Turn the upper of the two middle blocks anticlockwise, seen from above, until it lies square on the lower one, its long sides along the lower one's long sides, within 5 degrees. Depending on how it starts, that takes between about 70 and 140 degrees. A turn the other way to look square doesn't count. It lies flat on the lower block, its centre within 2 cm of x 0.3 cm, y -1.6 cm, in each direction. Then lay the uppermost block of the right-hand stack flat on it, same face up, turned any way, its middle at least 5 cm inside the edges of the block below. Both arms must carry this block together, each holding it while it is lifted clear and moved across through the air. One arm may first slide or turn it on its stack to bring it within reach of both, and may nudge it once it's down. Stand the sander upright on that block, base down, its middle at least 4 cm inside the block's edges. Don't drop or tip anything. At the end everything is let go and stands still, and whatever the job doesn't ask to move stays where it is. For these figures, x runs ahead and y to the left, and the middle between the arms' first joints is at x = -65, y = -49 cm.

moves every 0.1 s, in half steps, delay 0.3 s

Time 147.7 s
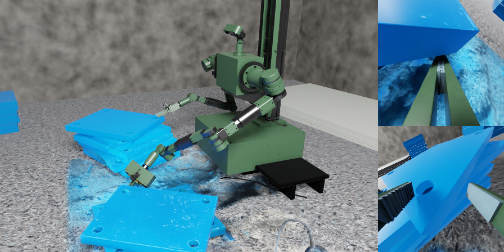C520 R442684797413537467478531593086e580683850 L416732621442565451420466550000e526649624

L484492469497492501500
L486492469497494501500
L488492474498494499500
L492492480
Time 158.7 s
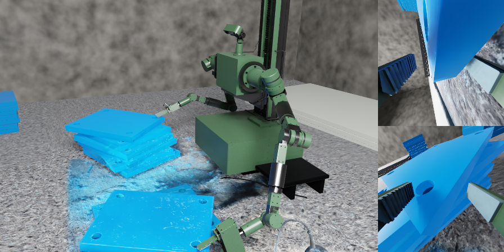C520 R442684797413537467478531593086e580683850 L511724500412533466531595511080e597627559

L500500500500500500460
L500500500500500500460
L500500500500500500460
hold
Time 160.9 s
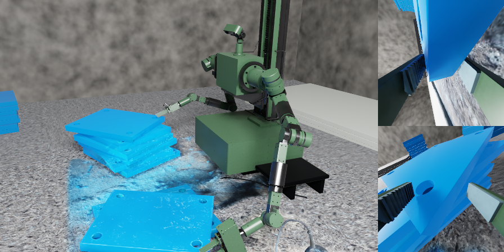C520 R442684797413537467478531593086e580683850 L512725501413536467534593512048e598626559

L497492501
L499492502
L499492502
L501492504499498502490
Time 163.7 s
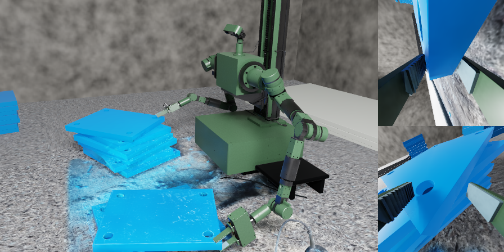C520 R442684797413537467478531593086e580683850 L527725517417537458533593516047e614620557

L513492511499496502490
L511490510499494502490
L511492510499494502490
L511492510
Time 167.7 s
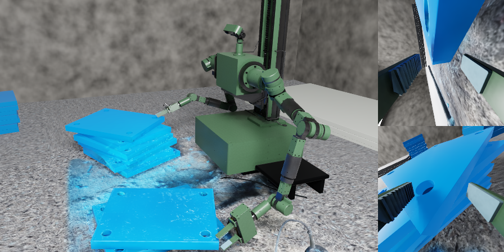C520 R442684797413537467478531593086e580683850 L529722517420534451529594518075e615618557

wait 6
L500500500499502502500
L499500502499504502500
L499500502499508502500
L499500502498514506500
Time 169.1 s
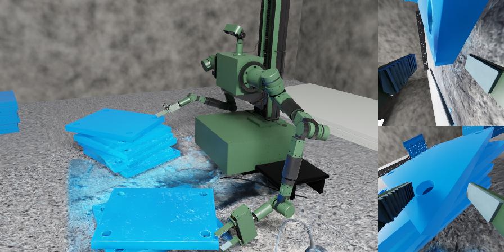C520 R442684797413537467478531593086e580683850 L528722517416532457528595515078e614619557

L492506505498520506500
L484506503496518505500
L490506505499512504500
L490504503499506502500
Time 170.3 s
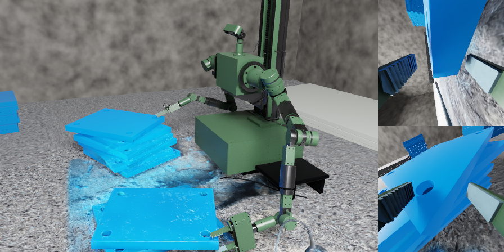C520 R442684797413537467478531593086e580683850 L523723517406524476523597506078e604628559

L493502502
L491504501500504500500
L491504501
L491504501
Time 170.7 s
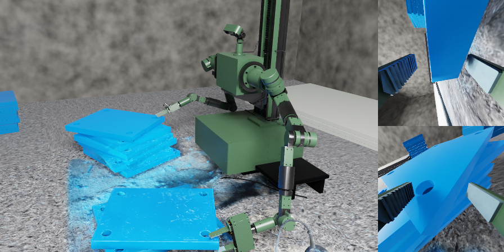C520 R442684797413537467478531593086e580683850 L521724517405523478523597505078e603629560

L493504502502504501500
L495502502
L495502502
L493502502
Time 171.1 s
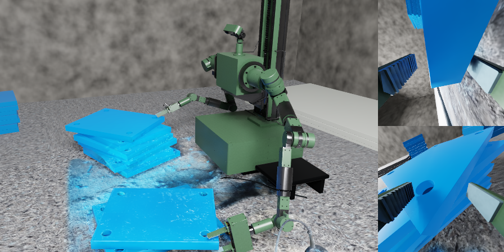C520 R442684797413537467478531593086e580683850 L519724516405523479523597504078e601630560

L493502502
L497502503500502500460
L501502503500502500460
L501502503500502500460
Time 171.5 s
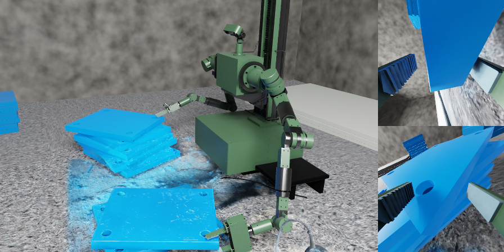C520 R442684797413537467478531593086e580683850 L518724516405523479522597504078e600631560

L499500504502502501460
L501500504502502501460
L499500502502502501460
hold
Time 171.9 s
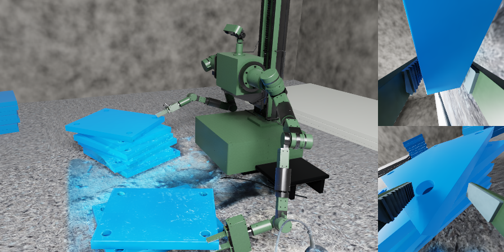C520 R442684797413537467478531593086e580683850 L518725516405523480523597504047e600631561

hold
hold
hold
hold
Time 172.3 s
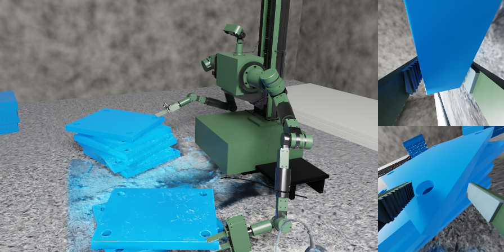C520 R442684797413537467478531593086e580683850 L518725516405523481523597504047e600631561

L500498500
L500496500
L500496500
L500494500
L500492500
L500492500
L500492500
L498492499
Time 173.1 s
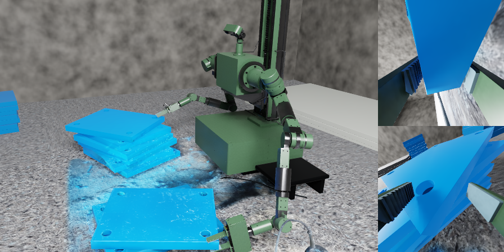C520 R442684797413537467478531593086e580683850 L518725517405524481524597505047e600631560

L499490497
L498490499
L496488499
L496490499
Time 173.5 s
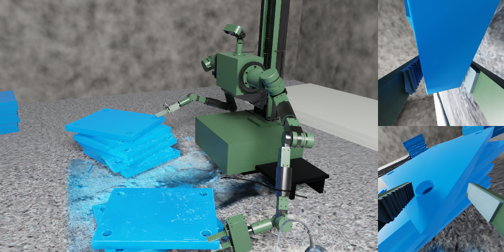C520 R442684797413537467478531593086e580683850 L519725517405526481525597505047e601630560

L499492497
L498492499
L498492499
L502492501
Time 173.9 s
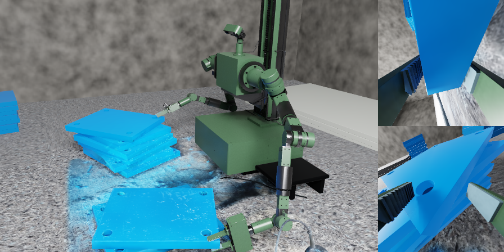C520 R442684797413537467478531593086e580683850 L519725518405526482526596505048e601629560

L503492503499498502490
L505492504
L505490504499496504490
L507492505
L511492506499496502490
L512492509
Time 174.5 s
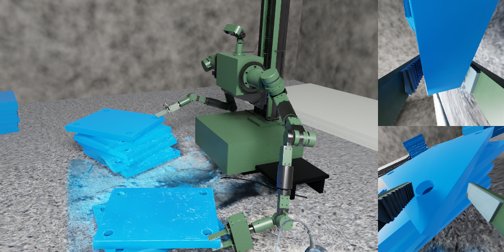C520 R442684797413537467478531593086e580683850 L521725520406526481526596505048e603628559

L512492509499496502490
L514492509499494502490
L514492509499494502490
L514492507499494504490
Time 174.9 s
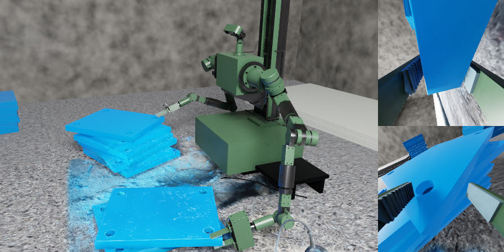C520 R442684797413537467478531593086e580683850 L523725523406526479526596505048e605627559

L514492507499494504490
L514492507
L514492507499496502490
L514492507499494502490
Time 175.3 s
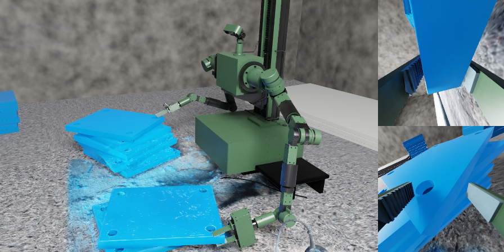C520 R442684797413537467478531593086e580683850 L526725526406526476525597506047e608626559

L515492506499494502490
L515492506499494502490
L500500500500500500490
L500500500500500500490
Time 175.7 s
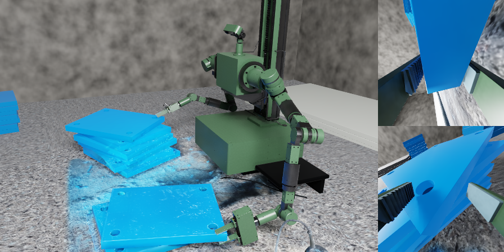C520 R442684797413537467478531593086e580683850 L528725529407526475525597507047e610625558

L489494477
L492498486
L499502496
L504502495
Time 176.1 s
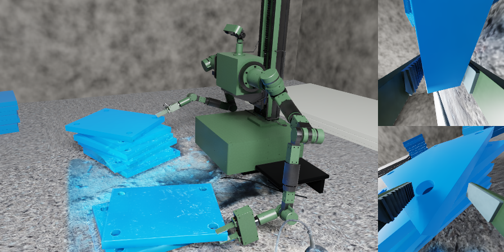C520 R442684797413537467478531593086e580683850 L528725529407526475525597506047e610625559

L503500497
L495500490
L493500489
L496502492
L499502491
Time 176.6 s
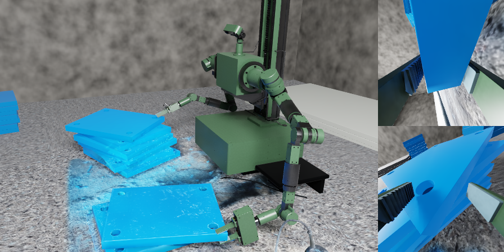C520 R442684797413537467478531593086e580683850 L528725529407526475525597506047e610625558

L501500492
L501500492498498499532
L499502491498498499532
L498500493498498499525
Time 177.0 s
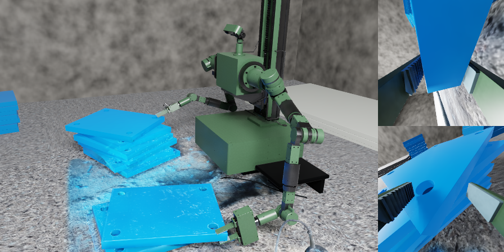C520 R442684797413537467478531593086e580683850 L528725529407526475525597506047e609625558

L500500500499500497505
hold
hold
hold
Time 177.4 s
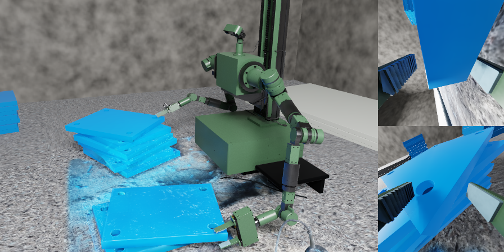C520 R442684797413537467478531593086e580683850 L528725526407526473525597505079e609625558

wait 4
L500504500500500500492
L500506500500500500492
L501504503500500500460
L502500501500500500460
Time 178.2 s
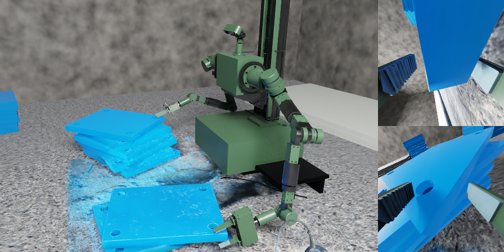C520 R442684797413537467478531593086e580683850 L527725526407526473526596505074e609625558

L500500500502500501460
L500500500500500500460
L500500500500500500460
L500500500500500500460
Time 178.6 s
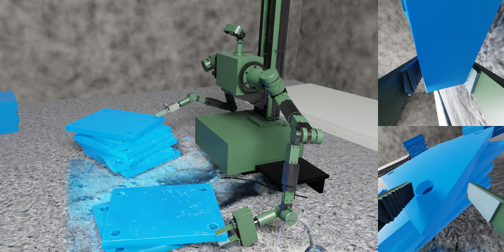C520 R442684797413537467478531593086e580683850 L528725526407526473526596505049e609625558

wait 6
L500496500
L500494500
L500496500
L500496500
L498494499
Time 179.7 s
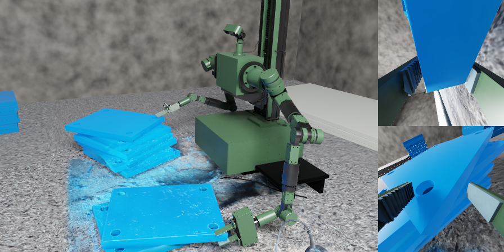C520 R442684797413537467478531593086e580683850 L528725526408527473526596505049e609625558

L499492497
L501492498
L500492500
L498492499
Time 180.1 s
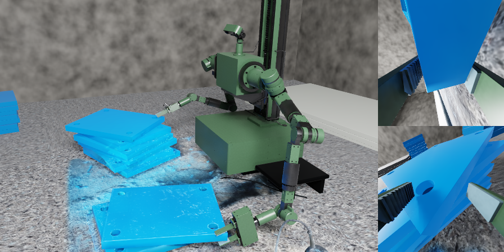C520 R442684797413537467478531593086e580683850 L528725527408528473527596505049e610624558

L499492497
L500492500
L499494502
L499494502
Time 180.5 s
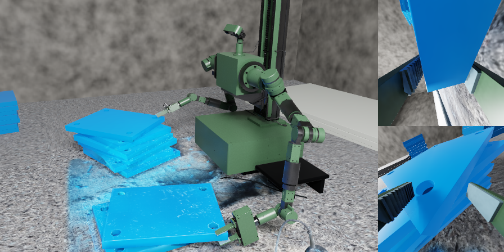C520 R442684797413537467478531593086e580683850 L528725527408529473528596506049e610624558

L501494504
L502494507
L504494508499498504490
L505494510
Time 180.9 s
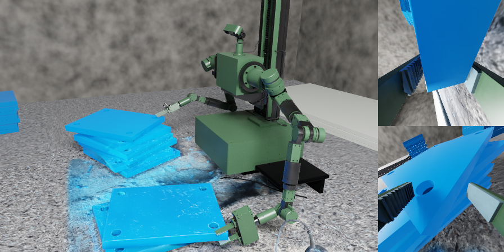C520 R442684797413537467478531593086e580683850 L529725528408529473528596506049e611623558

L506494513
L507492511499498502490
L505492510
L504494508
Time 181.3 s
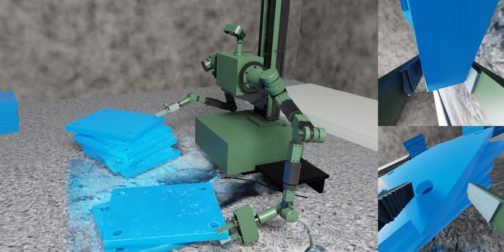C520 R442684797413537467478531593086e580683850 L530725530408528472528596506049e611624558

L504494508499498502490
L504494508
L502494507
L501494504
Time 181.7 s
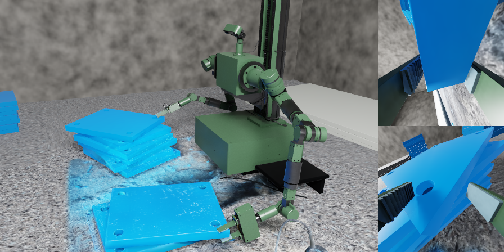C520 R442684797413537467478531593086e580683850 L531725532409528471528596506049e613623558

L502492505
L504492508499498502490
L502494507
L501494504
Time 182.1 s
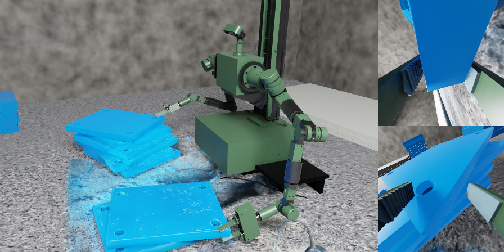C520 R442684797413537467478531593086e580683850 L532725533409529470528596507049e613623558

L501492504
L502494507
L502494505499498502490
L501494504
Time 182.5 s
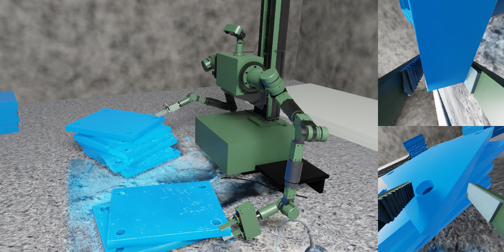C520 R442684797413537467478531593086e580683850 L533725535409529469528596507049e614623558

L502494505
L501494503
L499492502
L497492501
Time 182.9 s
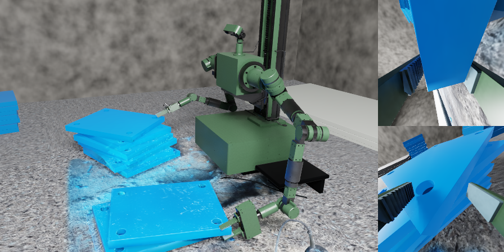C520 R442684797413537467478531593086e580683850 L533725536410529468528596507049e614623558

L498494499
L498494499
L498492499
L498494499
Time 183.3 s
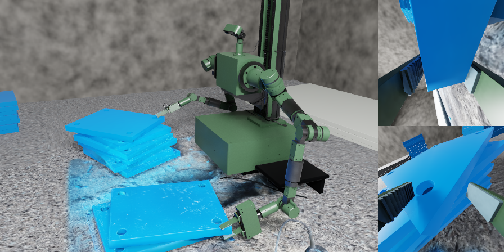C520 R442684797413537467478531593086e580683850 L534725537410529469528596507049e614623558

L498494499
L498494499
L498496499
L498494499
L498494499
L496496499
L499496497
L498494499
L498494499
hold
L497500497
L495504496
L496508494
L498510495
L498508495500498500531
L499506496500498500531
L499504497500500500524
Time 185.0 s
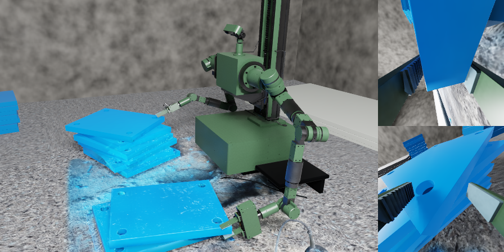C520 R442684797413537467478531593086e580683850 L534725537409527470526596507048e614624558

L502506501
L502504501
L502504501
hold
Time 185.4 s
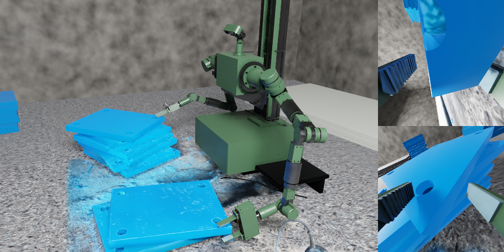C520 R442684797413537467478531593086e580683850 L532724535409525468524597506079e613624559

L511498504
L521496508
L527494508
L529494508
L527494508
L526494510
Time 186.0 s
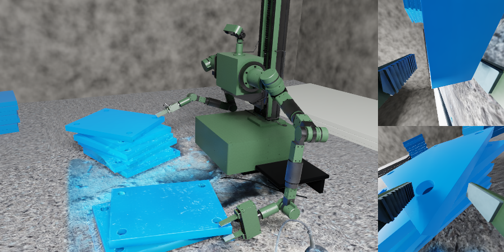C520 R442684797413537467478531593086e580683850 L535724536409525468524597506079e615624558

L526492510
L524494509
L519488505501500498492
L518480504500500500492
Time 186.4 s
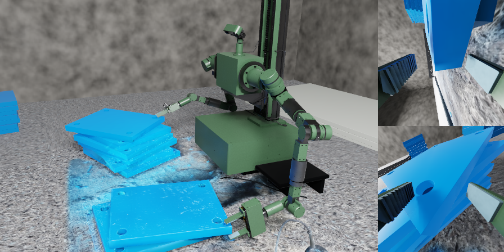C520 R442684797413537467478531593086e580683850 L540722538409525468524597506079e618622558

L516476504
L515478506
L514482503
L506478500500500500468
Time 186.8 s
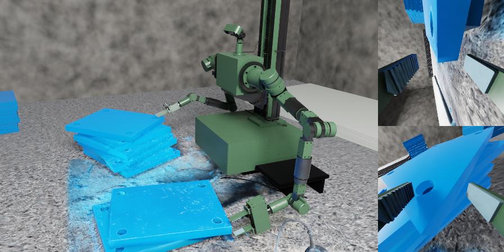C520 R442684797413537467478531593086e580683850 L545720539409526468525596507072e622619558

L502474501501500498468
L501470498500500500483
L501470498
L500472500
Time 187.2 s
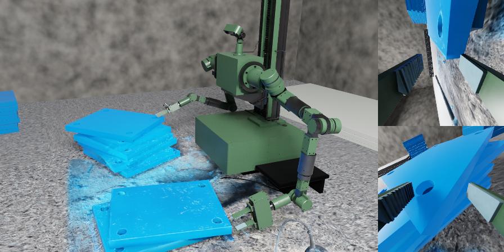C520 R442684797413537467478531593086e580683850 L547715540409526468525596507044e627614559

L500472500
L501480498
L499480497500500500469
L496476499500500500469
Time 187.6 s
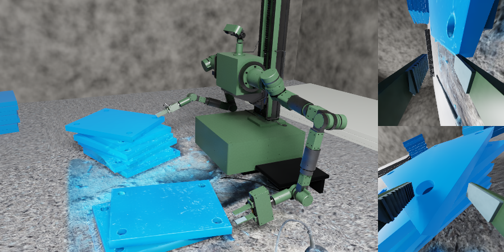C520 R442684797413537467478531593086e580683850 L547709540409526468525597507041e633610559

L496472499500500500484
L497472497
L497472497
L496472499
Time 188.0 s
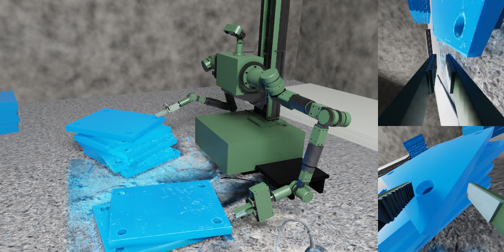C520 R442684797413537467478531593086e580683850 L546704540409526468525597507013e638606561

L496478499
L499490497
hold
hold
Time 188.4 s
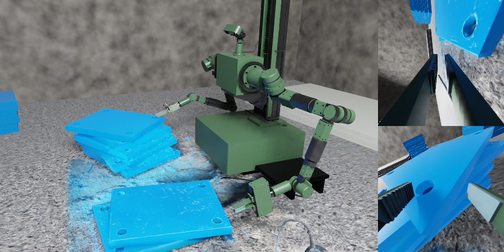C520 R442684797413537467478531593086e580683850 L545699540409526468525597507011e642603562

hold
L494498504504496501500
L488496509508494503500
L476492514518488504500
L466488517523482506500
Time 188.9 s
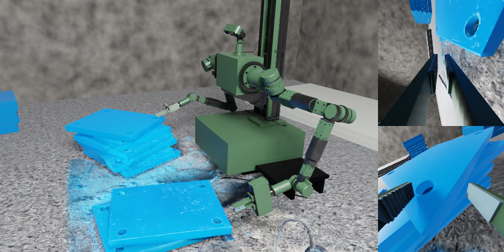C520 R442684797413537467478531593086e580683850 L545698540409526468524597508011e643603562

L454484526532476512500
L445482533539472514500
L443480534539472514500
L443480532539472514500
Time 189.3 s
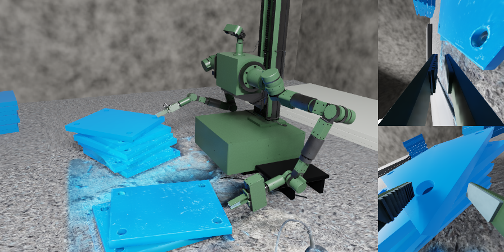C520 R442684797413537467478531593086e580683850 L538696544412527461517595527011e641604562

L441482534541472515500
L440482536541472515500
L440480536539470514500
L440480536539470514500
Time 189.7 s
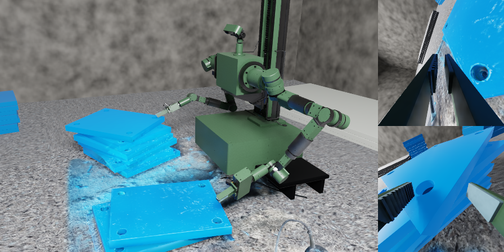C520 R442684797413537467478531593086e580683850 L526692551419531451499583556011e633607559

L439482537539472514495
L439480537539472514495
L437484539541472515494
L434486542541472515500
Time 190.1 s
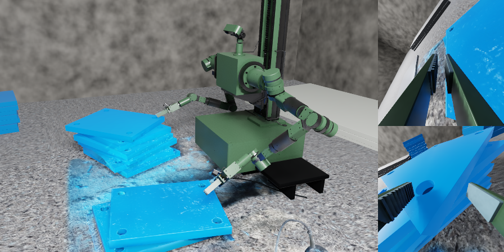C520 R442684797413537467478531593086e580683850 L515689557426538444478565573009e622611557

L426494545538474514500
L418498549536474513500
L410506554536474513500
L405510557536476513500
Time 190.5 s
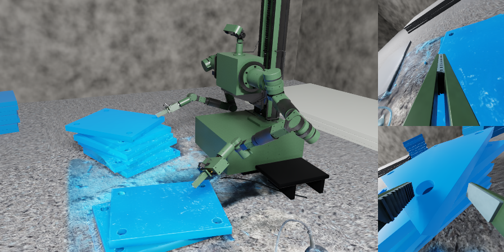C520 R442684797413537467478531593086e580683850 L500686566435548442453534581000e601615557

L404512559534476512500
L404512559534476512500
L403512560536476513500
L403512560536476513500
